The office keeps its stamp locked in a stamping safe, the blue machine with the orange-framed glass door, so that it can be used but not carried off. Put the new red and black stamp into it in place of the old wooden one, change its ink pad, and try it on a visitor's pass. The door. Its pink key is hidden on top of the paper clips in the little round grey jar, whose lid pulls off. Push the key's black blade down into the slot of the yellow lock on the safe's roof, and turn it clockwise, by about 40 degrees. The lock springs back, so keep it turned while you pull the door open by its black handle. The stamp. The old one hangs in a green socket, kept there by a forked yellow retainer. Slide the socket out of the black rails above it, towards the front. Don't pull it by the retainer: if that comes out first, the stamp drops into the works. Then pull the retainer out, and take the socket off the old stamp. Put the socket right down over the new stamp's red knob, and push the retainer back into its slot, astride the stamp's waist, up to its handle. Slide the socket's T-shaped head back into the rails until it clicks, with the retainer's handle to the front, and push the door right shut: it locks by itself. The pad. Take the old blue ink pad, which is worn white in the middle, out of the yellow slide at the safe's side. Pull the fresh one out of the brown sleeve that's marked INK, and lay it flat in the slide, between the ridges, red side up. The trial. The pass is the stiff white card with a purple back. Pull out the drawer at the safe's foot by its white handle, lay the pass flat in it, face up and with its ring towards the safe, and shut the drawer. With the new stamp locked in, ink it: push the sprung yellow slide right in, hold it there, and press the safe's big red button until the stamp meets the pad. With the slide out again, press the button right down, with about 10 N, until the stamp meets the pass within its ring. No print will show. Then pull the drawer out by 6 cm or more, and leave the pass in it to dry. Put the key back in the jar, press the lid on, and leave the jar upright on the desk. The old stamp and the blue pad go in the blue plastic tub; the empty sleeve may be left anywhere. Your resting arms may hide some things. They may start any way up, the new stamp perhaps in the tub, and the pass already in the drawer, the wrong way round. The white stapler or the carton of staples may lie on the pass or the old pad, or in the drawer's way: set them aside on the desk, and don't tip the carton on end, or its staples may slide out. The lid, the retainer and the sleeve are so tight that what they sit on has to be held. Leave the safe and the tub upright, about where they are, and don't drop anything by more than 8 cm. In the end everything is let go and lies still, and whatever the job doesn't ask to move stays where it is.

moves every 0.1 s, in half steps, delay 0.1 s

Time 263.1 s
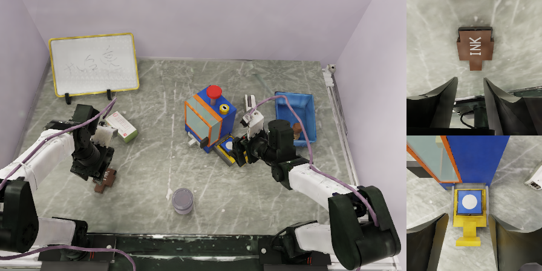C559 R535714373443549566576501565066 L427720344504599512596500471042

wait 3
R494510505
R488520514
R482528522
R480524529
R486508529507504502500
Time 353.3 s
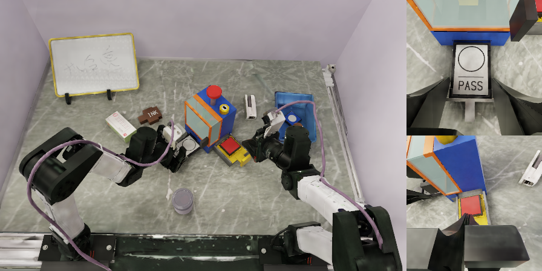C559 R540706372441532574581521555000 L491728375568544559565501424069

hold
L499494501
L499488501
L499484501
L500478500
L500472500
L500464500
L490458495
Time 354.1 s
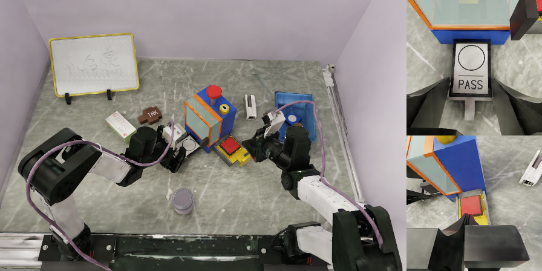C559 R540706372441532574581521555000 L491727374567544559566501424069

L484454488
L475460482
L474472475
L473486476
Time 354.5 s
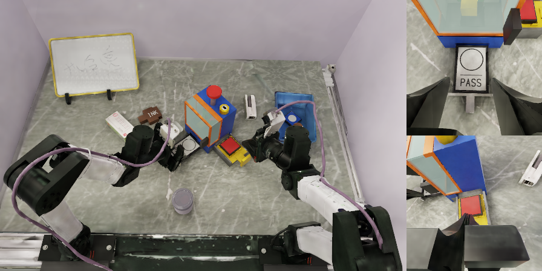C559 R540706372441532574581521555000 L489721373568542560566501425069

L477494478
L482492481
L487490482
L487486482
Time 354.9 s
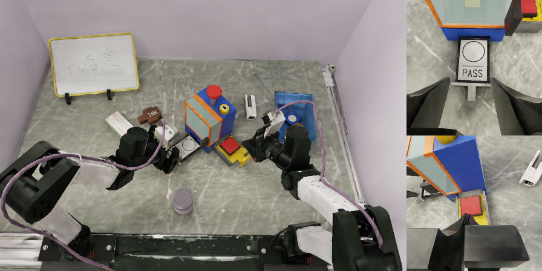C559 R540706372441532574581521555000 L486721371567543561567501426069

L487486482
L488488484
L494490487
L498492489
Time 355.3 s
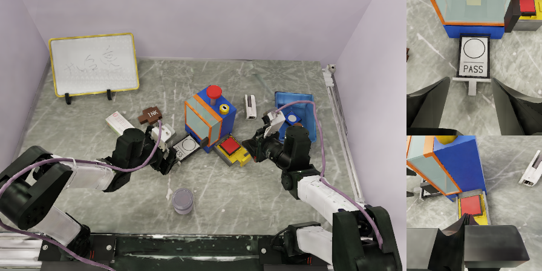C559 R540706372441532574581521555000 L484720369567543561567501426069

L499494490
L499494493
L499492493
L499496496
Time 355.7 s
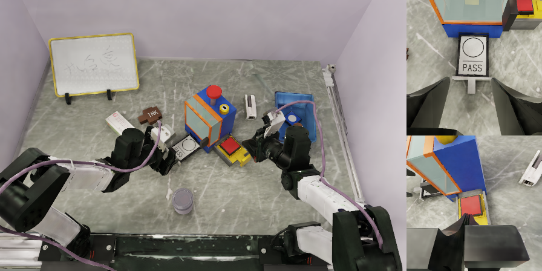C559 R540706372441532574581521555000 L484720369567543560566501425069

hold
hold
hold
hold
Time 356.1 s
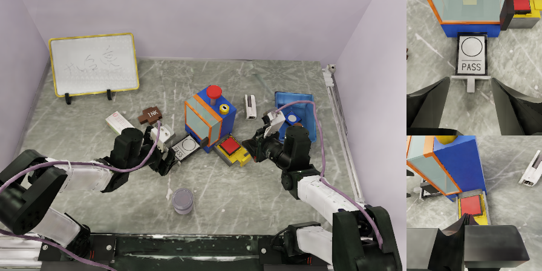C559 R540706372441532574581521555000 L484719368568544559565501424069

hold
L489494491
L477488481501498499500
L466490469504496496463
L461494463506498492463
L472512472506500492474
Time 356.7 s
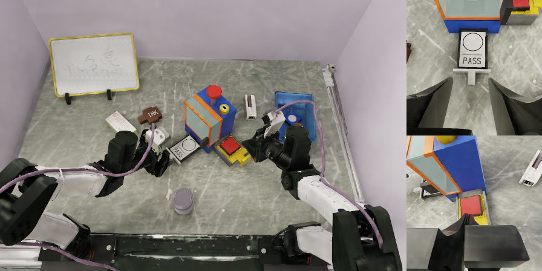C559 R540706372441532574581521555000 L480718365568543560566501425046

L485518487506502489500
L503512503510502488500
L511510512512504486500
L515508516512502489500
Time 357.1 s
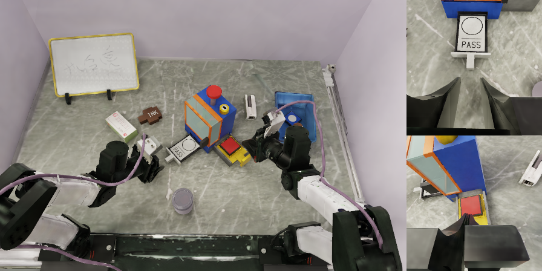C559 R540706372441532574581521555000 L476724360569542560566499425032

L516502521512502489500
L520498525512502489500
L523498525510502491500
L531502531509500492500
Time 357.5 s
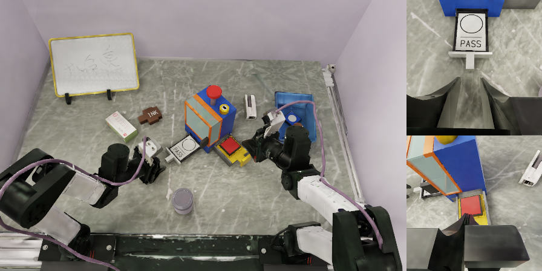C559 R540706372441532574581521555000 L477728362570540560565499424032

L539502540509500492500
L551492553512498492500
L561482561513498491500
L558482555509498492500
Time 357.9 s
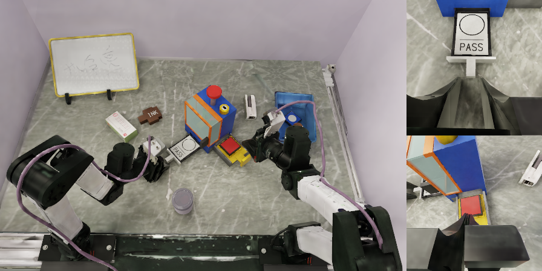C559 R540706372441532574581521555000 L481731366571539559564500423032

L551482553507496493500
L549484550505494493500
L547488549503494494500
L548492546502494496500
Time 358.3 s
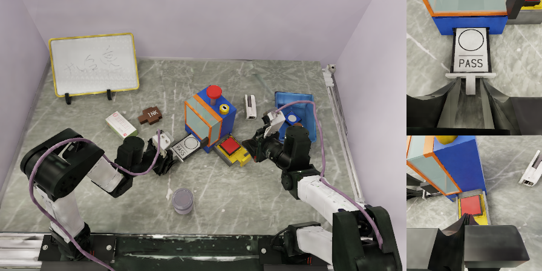C559 R540706372441532574581521555000 L487729371572536559564501423032

L548492546502496496500
L548494543
L548494543500496497500
L546494542500494497500
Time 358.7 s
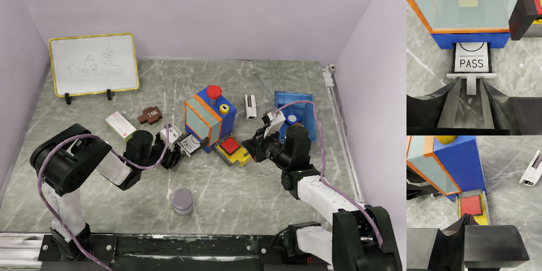C559 R540706372441532574581521555000 L493729376572535559563501423032

L545496540500494497500
L535496533500494497500
L531498528500494497500
L529498525
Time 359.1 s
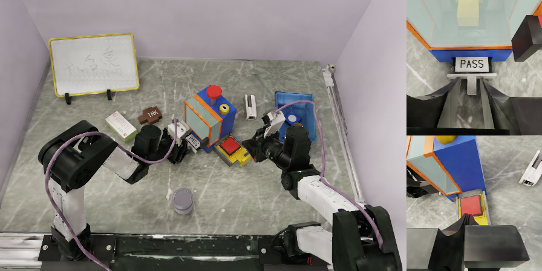C559 R540706372441532574581521555000 L497728380572535560564501423032

L530498527500496497500
L527498524
L526498522
L526498522500496497500
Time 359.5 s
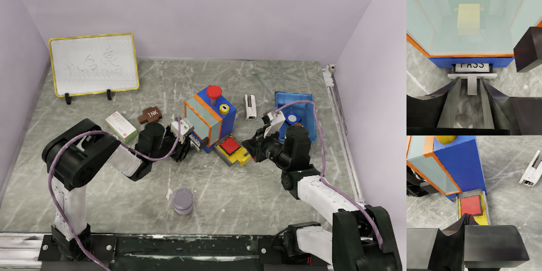C559 R540706372441532574581521555000 L499728383572536560564501423032

L529498525500496497500
L525498521502496496500
L521498516502494496500
L516498512500494497500
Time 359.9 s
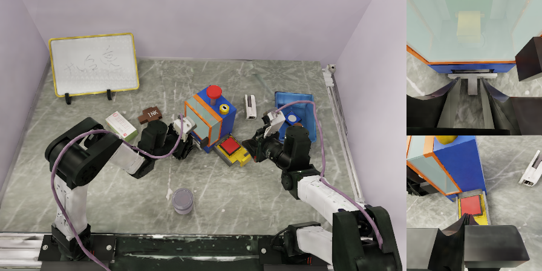C559 R540706372441532574581521555000 L501729384572536559563501423032

L516496512502494496500
L516496512502496496500
L516496512502496496500
L514494512
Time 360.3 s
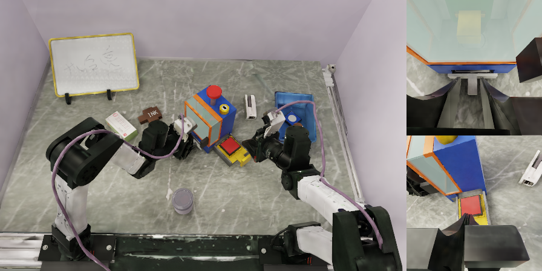C559 R540706372441532574581521555000 L502729385571536560564501423032

L510494508
L505492506
L505492506
L505490506
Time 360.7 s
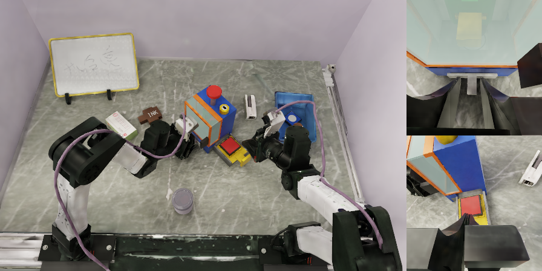C559 R540706372441532574581521555000 L502730385571536561565500424032

L505490506
L505490506
L505490506
R497488497499494496500 L492484494
R496474493499488490500 L479480484
R515472487501482483500 L463470469
R535466482505476476500 L447460454
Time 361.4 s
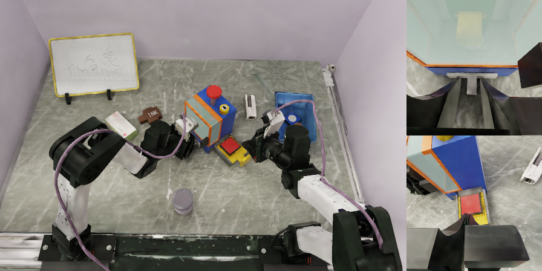C559 R540705372441535572580520556000 L502729384571535561565500424032

R558488474505476473500 L447448457
R567516463503474470500 L457440471500498500500
R551528461500474476500 L465458480
R525542447501468480500 L465466480491500508500
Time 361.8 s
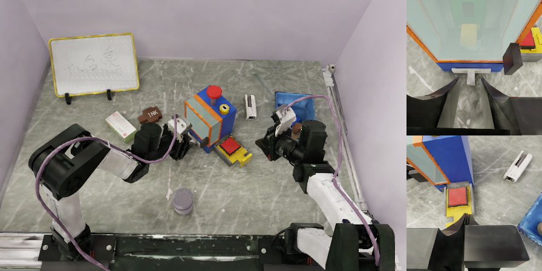C559 R553705371443541571580508559000 L499717381572529563565501424032

R503548438504460483500 L467466482485498511500
R479552433506460489500 L470450484485498511500
R466558431502462493500 L476428489487498509500
R463542445500470497500 L476448492490498509500
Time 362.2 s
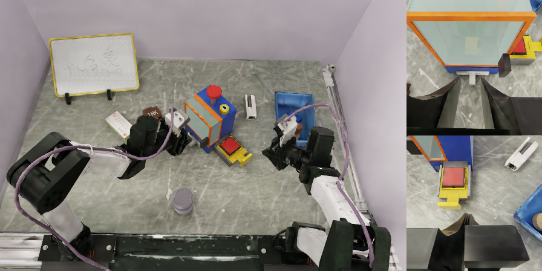C559 R555711365439544565574502568000 L497709380572530563566501425032

R466524460503476500500 L474456489485498511468
R467516467504478502500 L471466486482498513468
R470514470504480502500 L471470486482496513480
R474506478504482502500 L475448490485496511500
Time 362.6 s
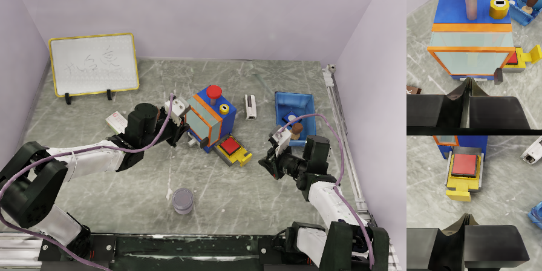C559 R552717360435546560569502573000 L498696381571532562566501425000

R478498485504484502500 L476440492485496511500
R479496486503486503500 L476452492485496511500
R481496485503488503500 L480448493484496512500
R481496485503488503500 L482450492482494516500
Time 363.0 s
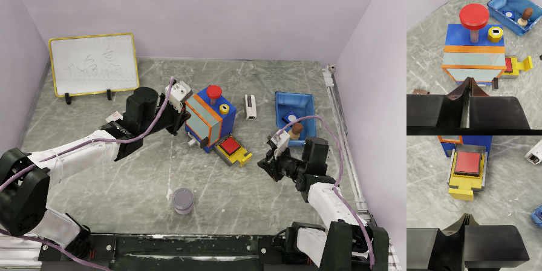C559 R552717360434546559567500574000 L499684383571532563566500425000

R482498486503490503500 L485456492482494516500
R489500488500492503500 L493456501479494519500
R495504491 L504472502474494521500
R499504496 L510486502471496524500
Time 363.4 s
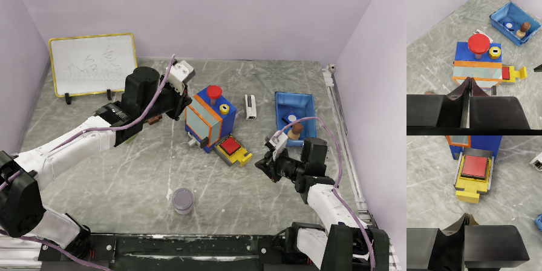C559 R549716359431544557564500577000 L500670386569533565568501427000

R500504497 L520502507466494528500
R503506497 L524514508463494534500
R503506497 L513528502468494530500
R503506497 L510536502468494530500
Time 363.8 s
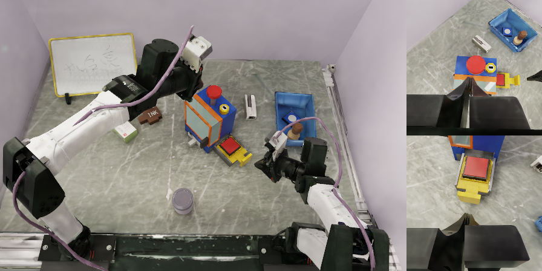C559 R549716358430543557563500578000 L510659392565542563570500428000

R501504499 L500542497468494530500
R503504500 L501532501472494526500
L503538500475494523500
L496548493476496524500
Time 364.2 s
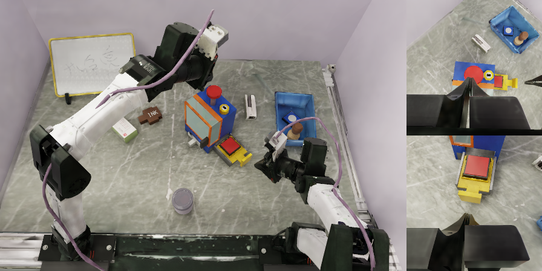C559 R549716358430544556563501578000 L514659395561551561571499430000

L496546496478496523500
L494544497481496520500
L490542492482496519500
L486540491484498518500
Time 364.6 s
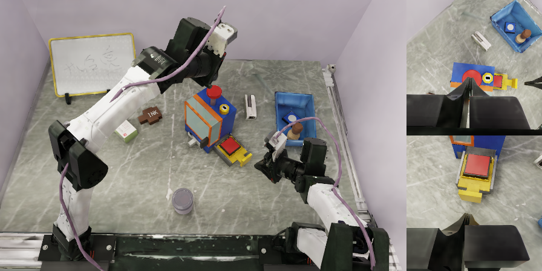C559 R549716358430544556563501578000 L517661398557556560573499431000

L489536491485498516500
L490536492484498515500
L492538494484498515500
L486538491485498513500
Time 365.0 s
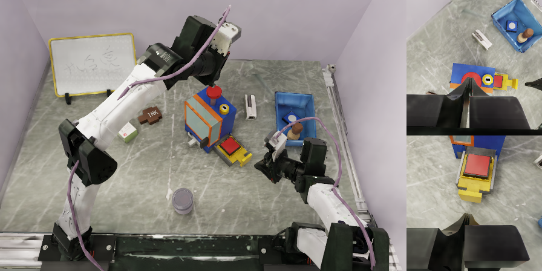C559 R549716358430544556563501578000 L519661399556558559573499432000

L482538486487498515500
L479532484488500514500
L479528484490500512500
L482526486490500509500
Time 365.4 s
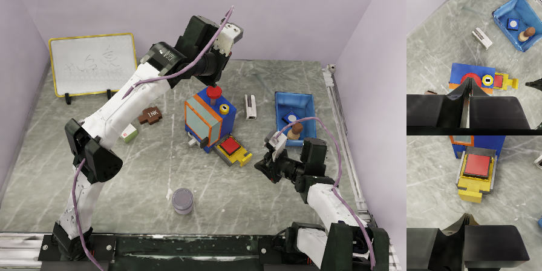C559 R549716358430544556563501578000 L519663399554560558573500432000

L481526488490500509500
L482524489490500509500
L486520491493500507500
L490514495494500505500
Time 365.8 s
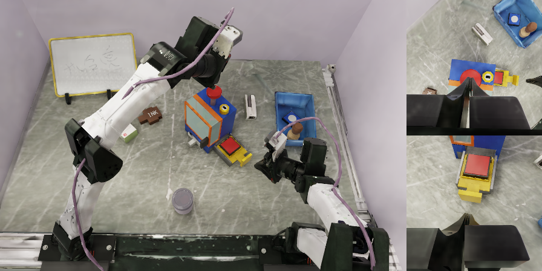C559 R549716358430544556563501578000 L517665397552564556573500432000

L494508500
L496506501
L498502504
L501500504
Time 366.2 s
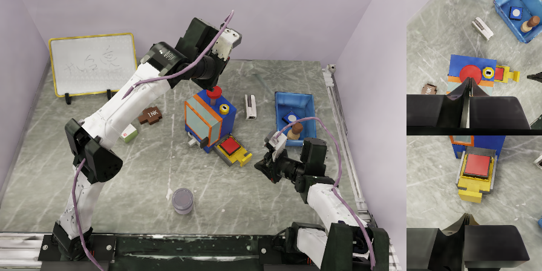C559 R549716358430544556563501578000 L517666396551566555573500432000

L503500503
L504500502
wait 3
L501496501
L501496501
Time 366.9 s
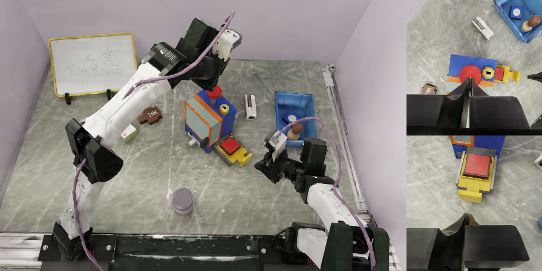C559 R549716358430544556563501578000 L517667397551566555573500432000

L501496501
L501496501
L500496503
L501496501
L501496501
L501496501
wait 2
R494504505 L500504500
R487508512 L499512501
R482510516 L499520501
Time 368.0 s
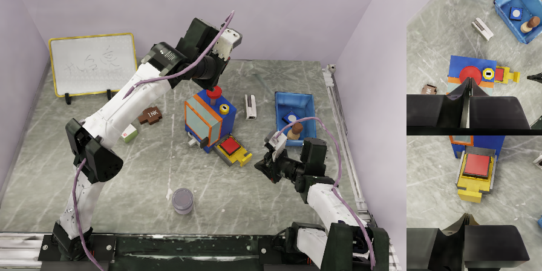C559 R549717358431545556563501577000 L518667397551566555573500432000

R479510516503500500500 L496518498
R482508516 L493500498506500497500
R484508515 L493484498509500495500
R484510512 L489480497509500495500
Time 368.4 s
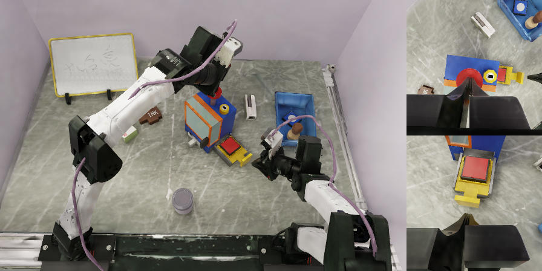C559 R547718361431545557563500578000 L518674398551567554573500432000

R483512511 L490480495504500496500
R483510508 L490482495
R483508508501500501500 L489482494
R483504511 L489482494
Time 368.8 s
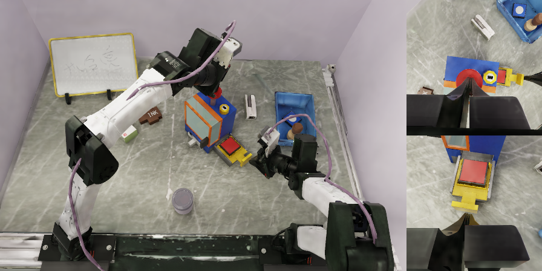C559 R546719363431545557563500577000 L518674398551566555573500432000

R481502512 L487482495
R479500516 L489482494
R477494519 L490482495
R475488526507500502500 L493482495
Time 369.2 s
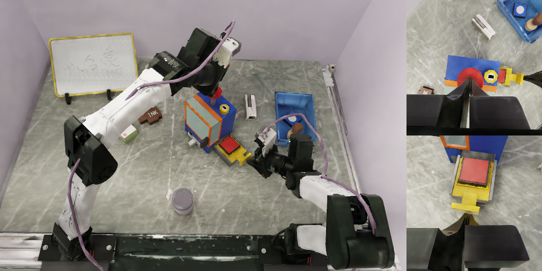C559 R544722364431547556564501577000 L517673398551566556574500433000

R475482531510500502500 L497490494
R471478537511500503500 L499498496
R473476538511498503500 L499504499
R470476541511498503500 L499508499
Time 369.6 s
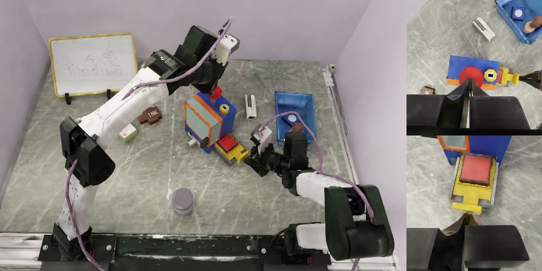C559 R541723366432547556564502577000 L517671397552564556574500432000

R470476541511498503500 L499508499
R467474544511500503500 L499508499
R465474545511500503500 L500508497
R464474547511500503500 L501506499
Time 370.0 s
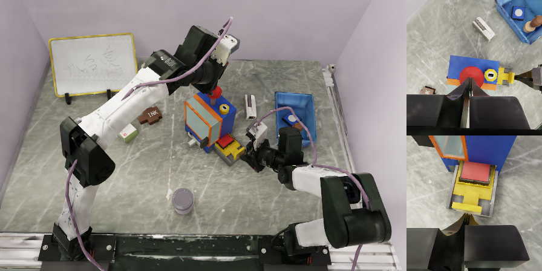C559 R539723369431548555563502577000 L517671397552564556574500432000

R462474551511500503500 L501506499
R459474553513500505500 L501504499
R459472553514500503500
R462472548514500503500
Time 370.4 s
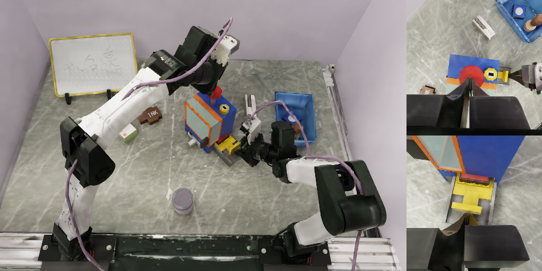C559 R535723374431548554563503578000 L516671397552565556574500432000

R465470545514500503500
R468470542515500505500
R471470540515500505500
R474470534515500505500
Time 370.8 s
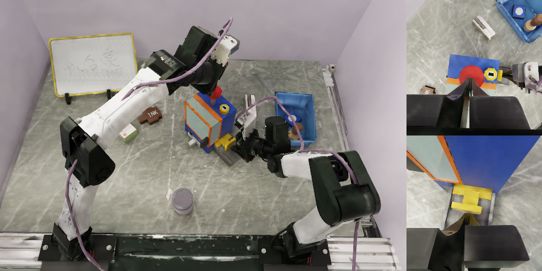C559 R531723378431548554563502578000 L516671397552565556574500432000

R476468533514500503500
R474468534514500503500
R473468538514500503500
R474468537514500506500
